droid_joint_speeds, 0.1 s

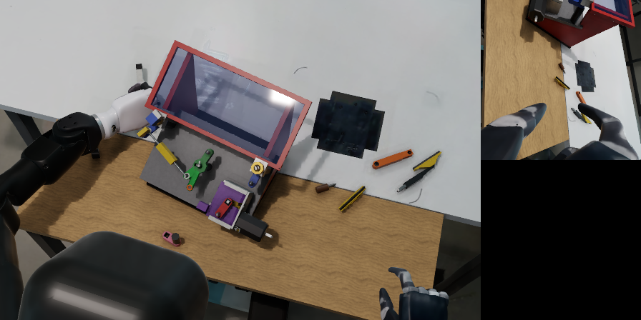R joints 14 -45 -18 -47 -19 17 17, 323 -291 215, 62 50 -60, 71 -5 70, 33, tips 2 88 169, 1 141 182, -12 97 120, -32 101 120, -51 103 119. L joints -48 42 -53 37 103 -6 23, 618 289 31, 78 37 -50, 40 -92 -5, 11, tips -13 112 155, -13 152 160, 5 116 106, 20 117 104, 41 119 105. Camera -16 -147 1315, 39 13 -91, 31 -95 0

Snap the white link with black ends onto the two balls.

[-0.41, 0.40, 0.24, 0.08, -0.06, -0.02, 0.19, 0.71, 0.000, 0.000, 0.000, 0.000, 0.000, 0.000, 0.000, 0.000, 0.000, 0.000, 0.000, 0.000, 0.000, 0.000, 0.000, 0.15, 0.31, 0.22, -0.57, -0.42, -0.11, -0.12, 1.00, 0.000, 0.000, 0.000, 0.000, 0.000, 0.000, 0.000, 0.000, 0.000, 0.000, 0.000, 0.000, 0.000, 0.000, 0.000]
